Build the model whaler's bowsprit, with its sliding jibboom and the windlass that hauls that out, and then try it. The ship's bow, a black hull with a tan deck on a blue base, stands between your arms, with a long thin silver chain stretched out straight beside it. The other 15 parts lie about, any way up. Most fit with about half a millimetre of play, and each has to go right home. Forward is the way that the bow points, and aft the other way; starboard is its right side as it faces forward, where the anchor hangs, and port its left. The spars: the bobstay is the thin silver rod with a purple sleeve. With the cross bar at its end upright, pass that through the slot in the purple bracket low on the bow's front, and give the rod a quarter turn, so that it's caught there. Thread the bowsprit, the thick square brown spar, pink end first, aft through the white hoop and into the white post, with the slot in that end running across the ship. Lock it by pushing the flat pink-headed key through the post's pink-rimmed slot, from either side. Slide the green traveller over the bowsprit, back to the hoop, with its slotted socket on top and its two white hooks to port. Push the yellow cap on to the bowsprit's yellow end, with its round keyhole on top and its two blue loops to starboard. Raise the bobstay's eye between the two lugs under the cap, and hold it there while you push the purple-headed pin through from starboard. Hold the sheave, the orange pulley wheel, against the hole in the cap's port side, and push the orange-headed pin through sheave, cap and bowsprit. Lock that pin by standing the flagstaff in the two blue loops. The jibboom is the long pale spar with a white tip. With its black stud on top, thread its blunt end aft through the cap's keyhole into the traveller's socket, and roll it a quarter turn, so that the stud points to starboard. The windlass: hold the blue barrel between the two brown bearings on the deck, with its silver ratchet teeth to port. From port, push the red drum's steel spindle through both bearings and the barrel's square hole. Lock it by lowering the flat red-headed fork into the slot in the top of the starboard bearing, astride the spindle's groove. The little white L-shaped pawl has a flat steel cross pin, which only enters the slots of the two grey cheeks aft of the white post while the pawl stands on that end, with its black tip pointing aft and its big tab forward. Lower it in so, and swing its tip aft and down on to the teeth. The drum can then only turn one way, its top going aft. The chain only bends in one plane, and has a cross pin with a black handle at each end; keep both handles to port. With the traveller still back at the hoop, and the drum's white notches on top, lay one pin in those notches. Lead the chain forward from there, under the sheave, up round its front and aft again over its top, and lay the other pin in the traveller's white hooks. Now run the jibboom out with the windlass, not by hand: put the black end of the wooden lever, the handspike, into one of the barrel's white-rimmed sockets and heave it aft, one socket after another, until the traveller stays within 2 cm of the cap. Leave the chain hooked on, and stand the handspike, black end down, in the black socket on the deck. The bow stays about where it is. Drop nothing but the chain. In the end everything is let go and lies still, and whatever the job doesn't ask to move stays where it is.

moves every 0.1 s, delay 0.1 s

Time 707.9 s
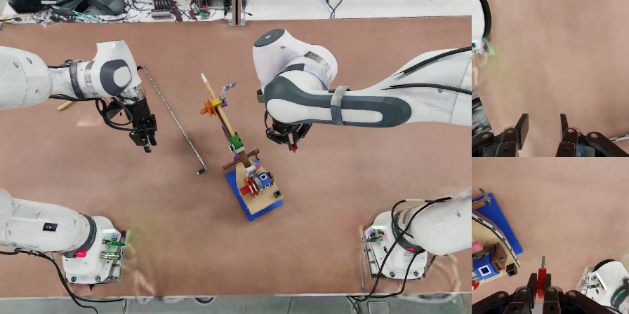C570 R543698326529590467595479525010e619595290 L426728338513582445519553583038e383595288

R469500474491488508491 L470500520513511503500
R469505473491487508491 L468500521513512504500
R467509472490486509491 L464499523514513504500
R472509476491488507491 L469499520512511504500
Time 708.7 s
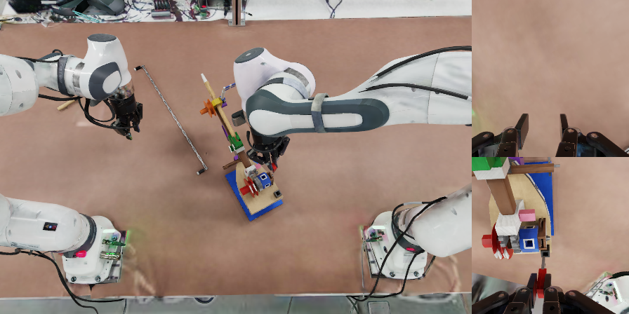C570 R529704313523587457588500548010e613598296 L407729350493594466538534586038e382593282

R501525497 L465500526515514504500
R503518497 L472500521512511504500
R504511498 L470500522513512504500
R505506498503499499491 L467501526514514504500
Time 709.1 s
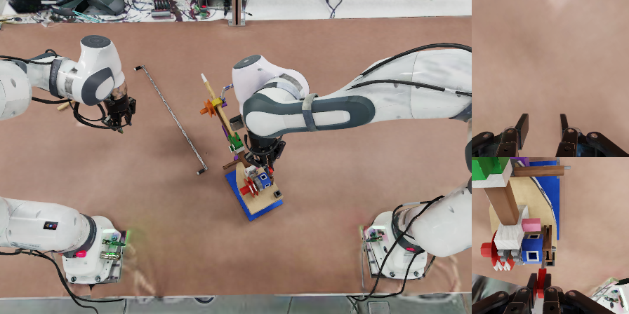C570 R527711312522586453587503548010e611600300 L399729357485597480548525584038e381592279

R505503499503498499491 L473500523512511503500
R506502498503498499491 L471502524512512504500
R506502498503498499491 L468503528514513505500
R506502499503498499491 L475502524512511503500
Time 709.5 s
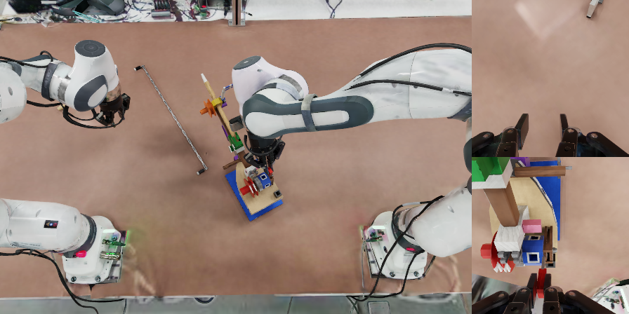C570 R527711312522586453587503548010e611601300 L390730364478597494558518580038e380592278

R506502500503499499491 L474504526512512503500
R506500501 L472506530514514504500
R505498502 L478505525511511503500
R503497502 L479511527512510503500
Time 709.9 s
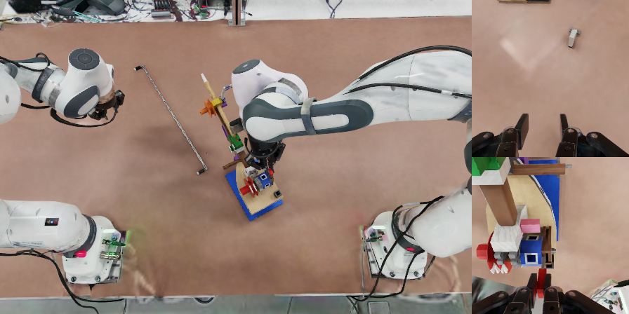C570 R528712312524586455587502550010e611600300 L382731372474596511569511572038e379592278

R502498501 L480515532513511503500
L486516528511508502500
L488521529509508501500
L489522531509509501500
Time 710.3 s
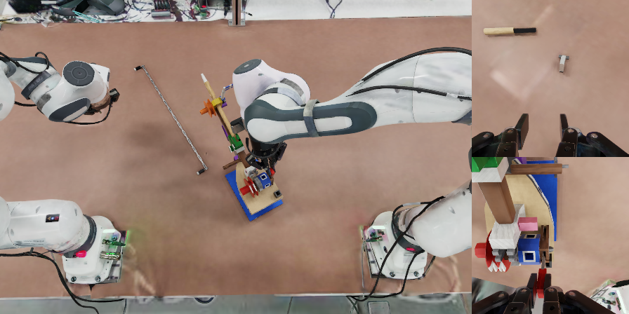C570 R529711312524587456587501550010e611600299 L375733379471592527577506563038e377592281

L490521534510509501500
L494518529506505499500
L495517527505504499500
L495515526505504499500
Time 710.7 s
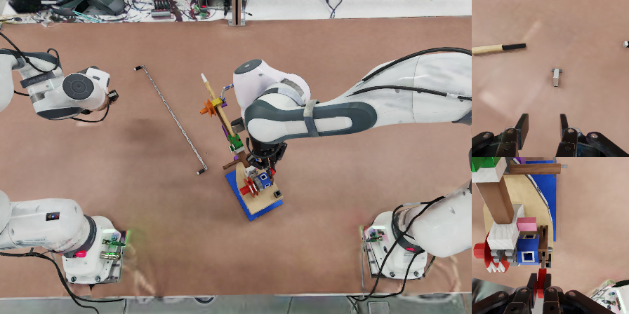C570 R529712312524587456587501550010e612600299 L372737384471588537583504556038e374594288

L495513525506503499500
L496513522505502498500
L496512520504502498500
L496512519503502498500
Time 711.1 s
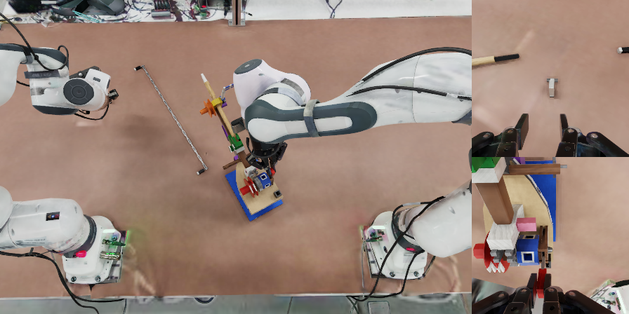C570 R529712312524587456587501550010e612600299 L370739389471585544586503551038e373596293

L496512518503502498500
L496512517503502498500
L497511515502501498500
L499510513501500497500
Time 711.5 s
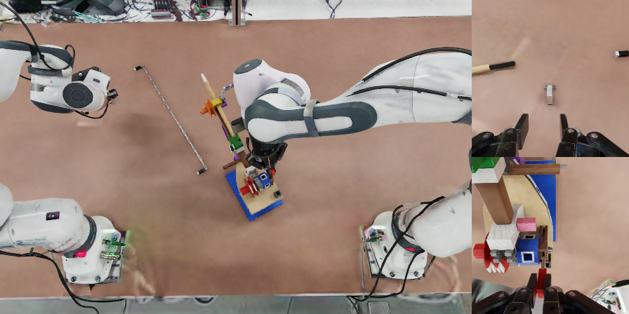C570 R529712312524587456587501549010e612600299 L369740392472583548588503548038e372597296

L499509511501499497500
L499508509501498497500
L500508508500498497500
L500507508500498497500
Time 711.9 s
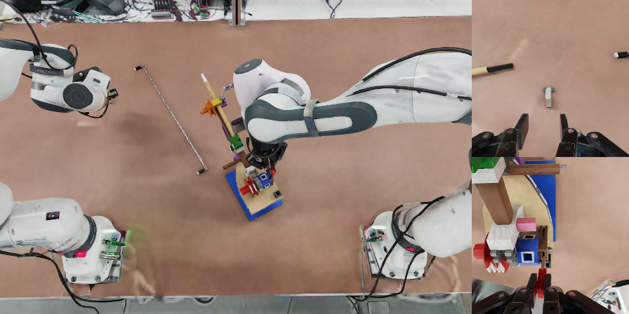C570 R529712312524587456587501549010e612600299 L368740393472583549588502547038e372598297

L500507508500498497500
L500507507500498497500
L500506505
R498499500 L501504503
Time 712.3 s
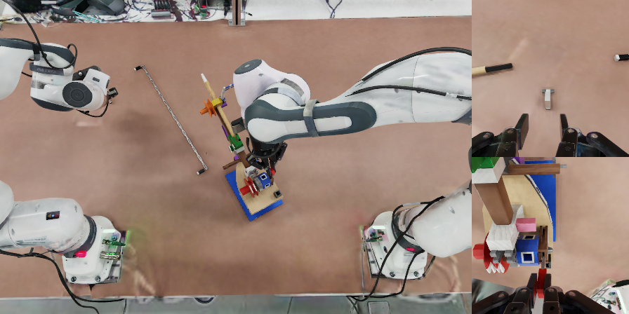C570 R529712312524587456587501549010e611600299 L368741394473583548587500548038e371598299

R498499500 L502501501
R498498500 L503499500
R498498500 L502497499
R498498500 L501497499
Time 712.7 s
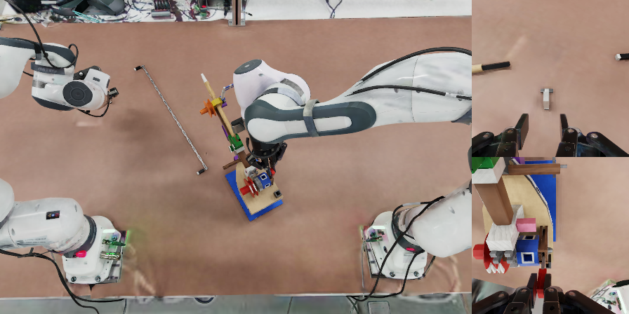C570 R529712312524587456587501549010e611600299 L368743395474584548587500549038e371599301

L499497499
L498497499
L498497499
L498497499
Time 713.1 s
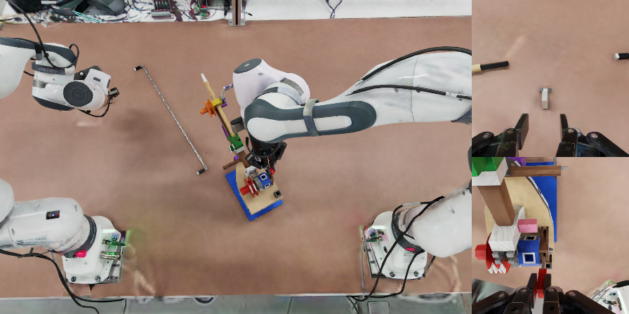C570 R528712312523587456587502549010e611600299 L369743395474584548587499549038e371599301

L499497499
L499497499
L499497499
R502501499 L499497499
R502503498 L499497499
R502503498 L499497499
R502503499 L499498498
R502502499 L500499498
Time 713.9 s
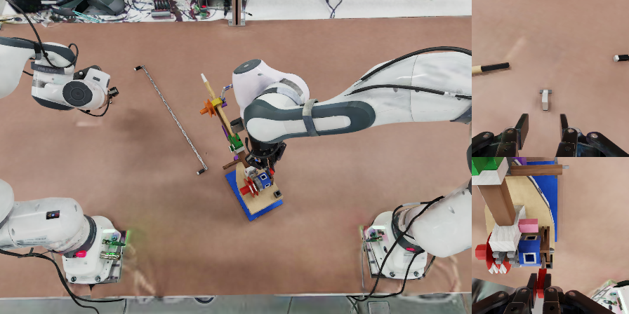C570 R528712312524587456587502549010e611600299 L368742395474584548587499549038e371599300

R502501499 L500501497
R502501500 L500501497
R502501500 L499501498
R502501500
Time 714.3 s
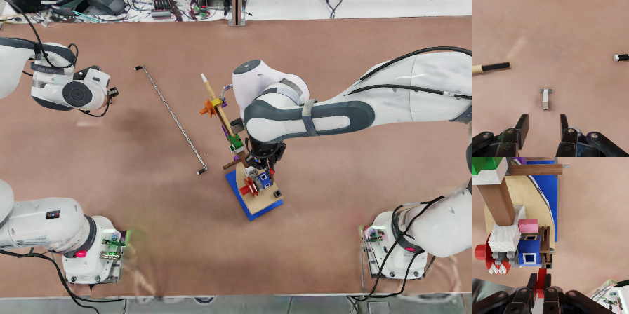C570 R528712312524586456587502549010e611600299 L368742395474584548587499549038e371599300

R502501500
R502501500
R502501500
R502501499
R502501499
R502501499
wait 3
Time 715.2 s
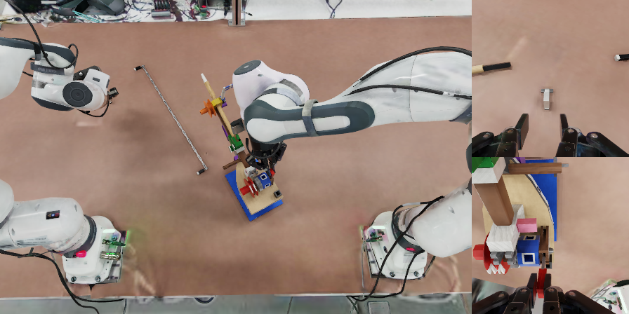C570 R529713312524586455587501549010e611600299 L368742394473584548587500549038e371599300

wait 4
R500502501
R500503500
R501505500
R501506500
R501507500
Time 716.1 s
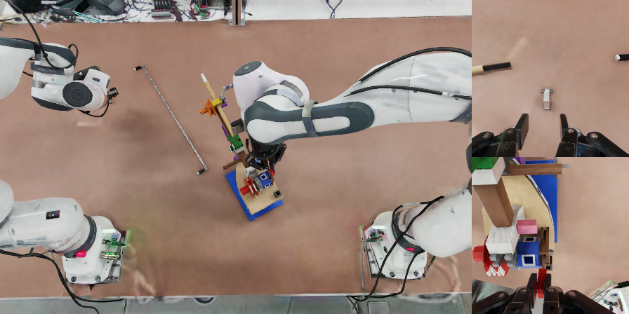C570 R529714312523587456587502549010e611600299 L368742394473584548587500549038e371599300

R500507501
R500506501
R501505500
R501504500
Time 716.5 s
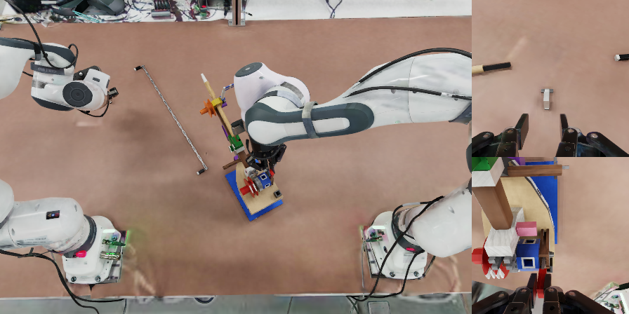C570 R528715312523587456587502549010e611600300 L368742394473584548587500549038e371599300

R501504500
R501504500
R501504500
R501503500
R501503500
R501503500
R501503500
R501503500
R501502500
hold
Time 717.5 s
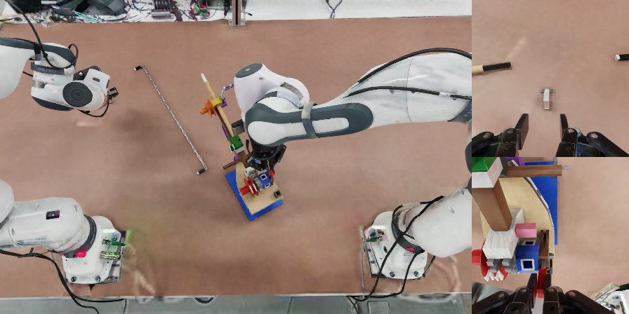C570 R528715312523587456587502549010e611600300 L368742394473584548587500549038e371599300

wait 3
R501503500499499500491
R500506500
R500508500
R500511500
R500511500
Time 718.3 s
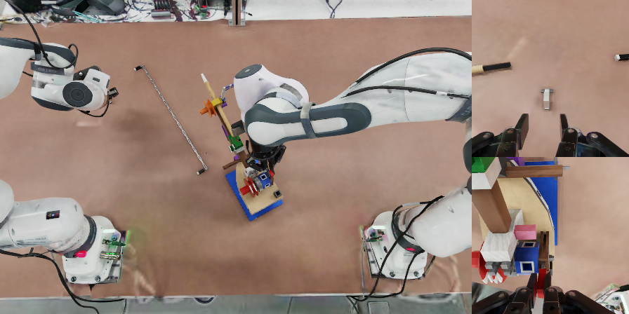C570 R528717312523587455587502549010e610601301 L368742394473584548587500549038e371599300

R500512500
R500508500
R500506500
R500506500
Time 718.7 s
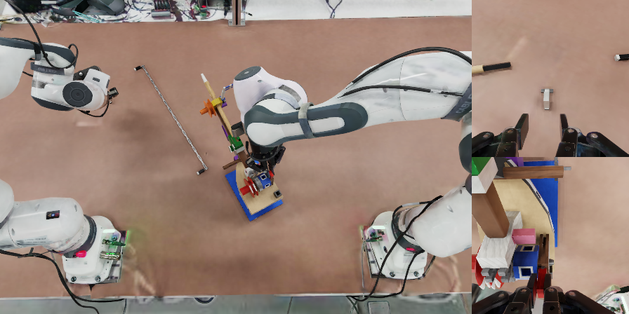C570 R529719312524586455587502549010e610602302 L368742394473584548587500549038e371599300

R500506500
R500505500
R500505500
R500505500
R500504500
R500504500
R500504500
R500504500
R500504500
R500504500
R500504500
R500504500
R500504500
R500503500
R500502500
R501501500
R501501500500500500514
R501501500500500500512
R501501500500500500512
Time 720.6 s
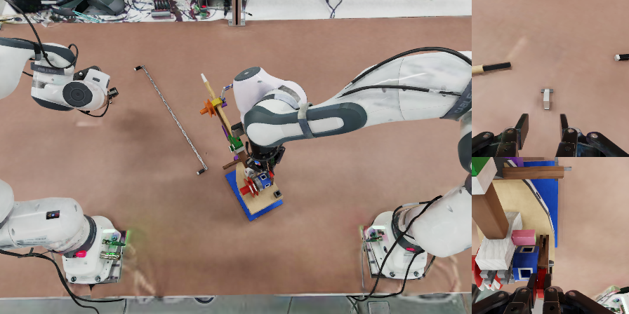C570 R529719312524586455587502550014e610602302 L368742394473584548587500549038e371599300

hold
R498498502
R498498502
R498498502
R498498502
R498498502
R498498502
R498498502
R498498502
R498498502
R498498502
R498498502
R498498502
R498498502
R498498502
R498498502
R498498502
R498498502
R498498502
R498498502
R498498502
R497494504 L496512508
R496490507 L492524517
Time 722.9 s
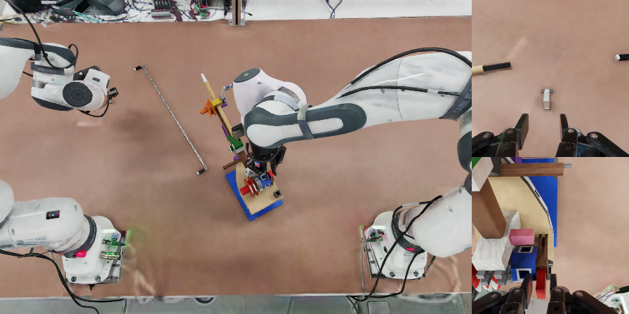C570 R529720311524586455587502550022e609602302 L368742395473583548588500548038e371599300

R496488507 L491528519
R494484510 L491537520
R493479512 L490541520
R492474514 L491539518499498498500
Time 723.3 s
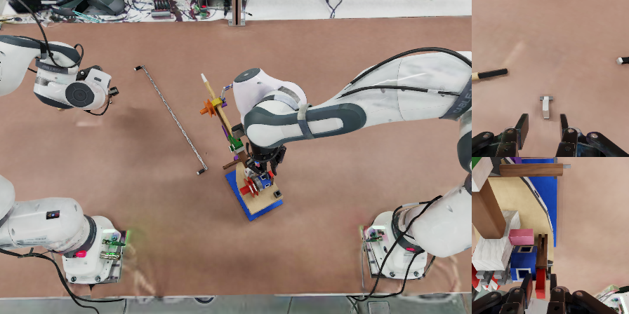C570 R529720311525586455587501550022e609602302 L366746399472582550588501547038e370602305

R490471516 L492535516499498498500
R489462521497507502500 L495528512499498497500
R489454527494512502500 L497522510499498497500
R490458523493513502500 L498517507500498497500
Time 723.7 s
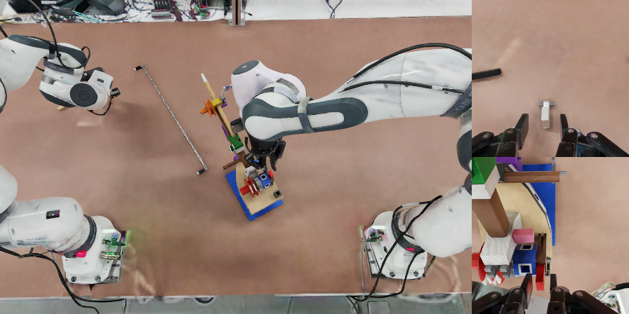C570 R528715315524585454587501549022e610602303 L364753402472583549588502547038e368607312

R495457526490518502500 L498514505500498497500
R500457527488521503500 L498514504500498497500
R505456530486524503500 L499513503499498497500
R508454533485526503500 L499512502499498497500
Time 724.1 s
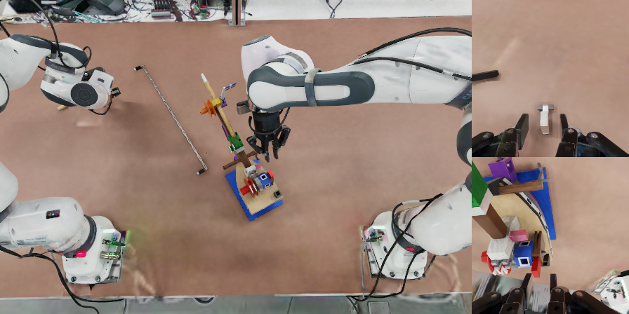C570 R529707322517581444593506536022e612602305 L363755404472582549588502547038e367608314

R510453534485527503500 L500512501499498497500
R510452534485527502500 L500512500499498497500
R509451533486526502500 L500512500499498497500
R509450532486526502500 L500512500499498497500
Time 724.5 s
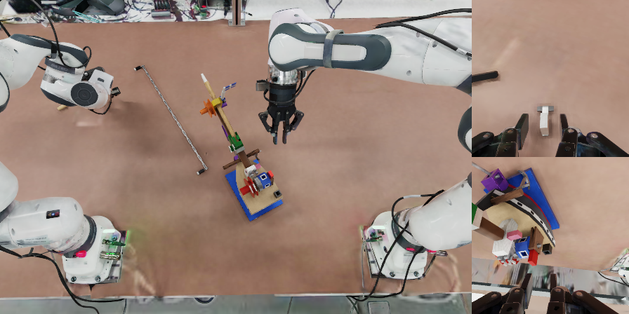C570 R535699333501571430599510511022e617602309 L363755404472582549588502547038e367609315

R508449532486526503500 L500511500
R509449533486526503500 L500508500
R510449534486526503500 L501504501
R511449535486526502500
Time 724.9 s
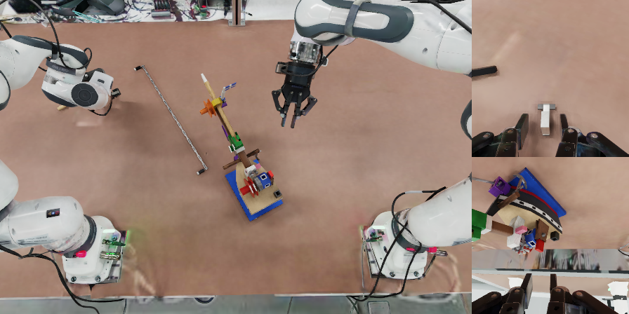C570 R540689344480559422598509482022e622602312 L362758404473583548587500549038e366610316

R510450533487524502500 L502498500
R508453530489522502500 L502497499
R505457525491519502500 L501497499
R501464517494513502500 L500497499
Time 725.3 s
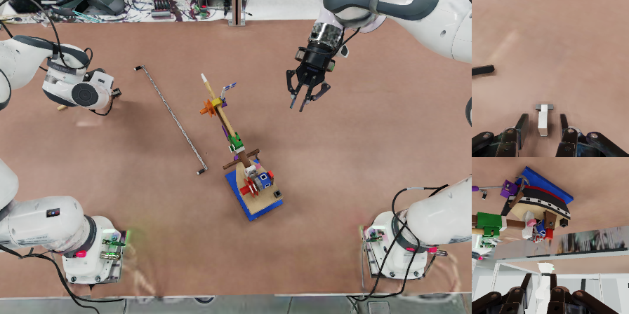C570 R545682352465550421592506462022e626603314 L363758404474584548587500548038e366611317

R500465513495511502500 L499497499
R499466512496510502500 L499497499
R499466512496510502500 L499497499
R500467512496509502500 L499497499
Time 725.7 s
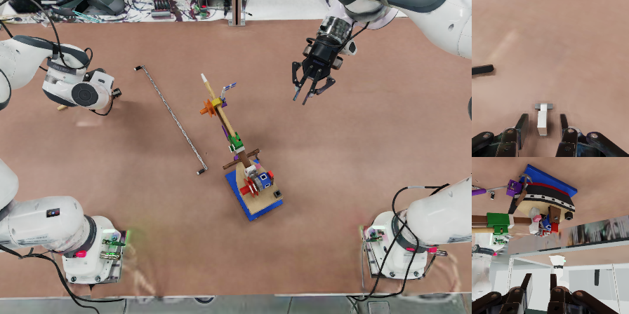C570 R546679356457545422589504454022e628603315 L363758404474584548588500548038e366611317

R501467511497509502500 L499497499
R501467511497508502500 L499497499
R500468511497508502500 L499497499
R500468511497508502500 L499498499
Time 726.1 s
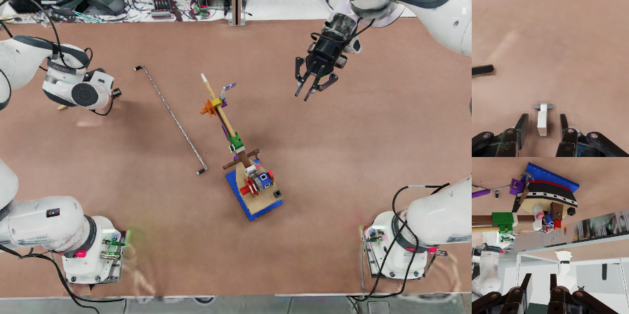C570 R547677358453543423586502449022e629603315 L363758405474584548588500548038e366611317

R499470509498507502500 L499498498
R498471507499506502500 L499499498
R498472505500505502500 L499500497
R497473504500504502500 L499500497
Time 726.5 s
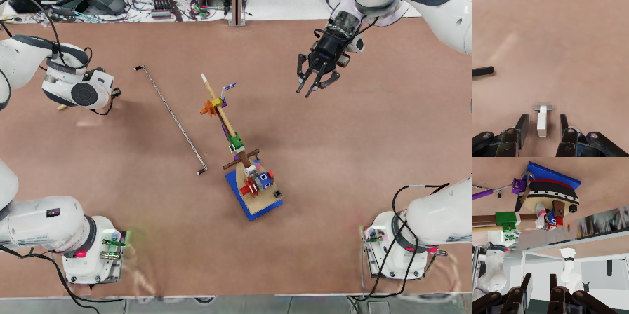C570 R548676360451541423584501446022e630603315 L363758405474583549588499548038e366610317

R497473503500504502500 L499500497
R497474503500504502500 L499500498
R499478503501503502500
R500485502
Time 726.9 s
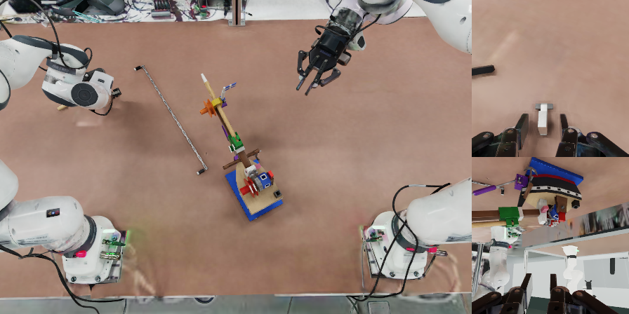C570 R547672360448540424583501444022e630602314 L363758404474584548588499548038e366610316

R500493501
hold
R499503500
R499504500
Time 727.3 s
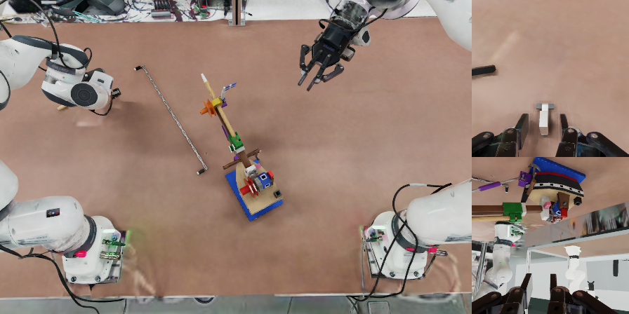C570 R547668361447541426582503443022e631601312 L363758404474584548587500548038e366610316

R499504500
R499504500
R499504500
R499503500
R499502500
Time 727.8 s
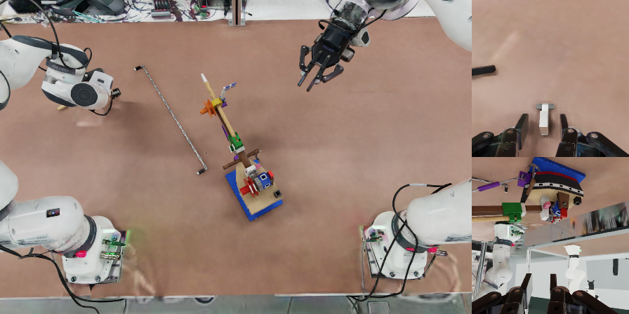C570 R547669361447540425582502443022e631601312 L363758404474584548587500548038e366610316

hold
hold
hold
hold
L500500500500500501463
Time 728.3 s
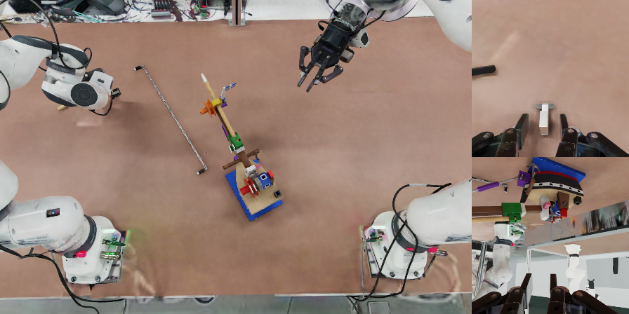C570 R547669361447540425582502443022e631601313 L363758404474584548587500548038e366610316

L500500500500500501463
L500500500500500501465
L500500500500500500480
L500500500500500500492
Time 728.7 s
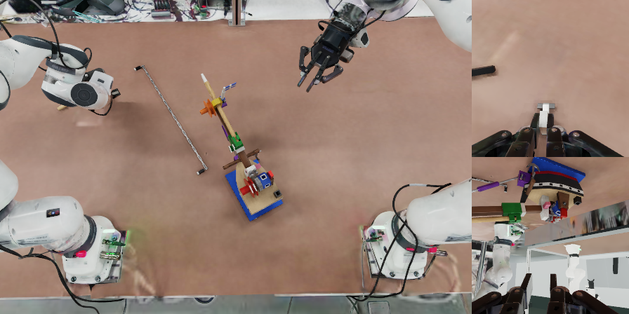C570 R547669361447540425582502443022e631601313 L363758404474584548588500548009e366610316

L500500500500500500492
L500500500500500500492
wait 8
L501483499
L501465499499500499492
L505446488495499497492
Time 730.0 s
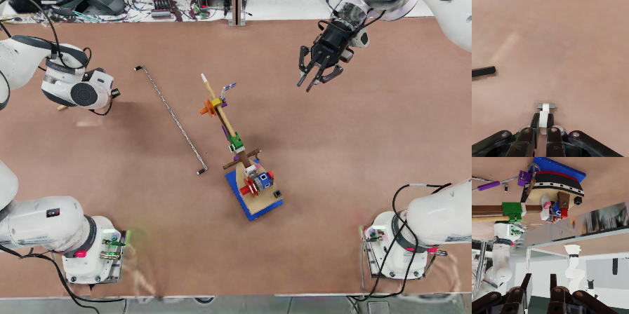C570 R547669361447540425582503443022e630601312 L363757404473584548588500548009e366609315

L508437479493500496492
L507445476494500496492
L509449468494500496492
L509464469495500497492
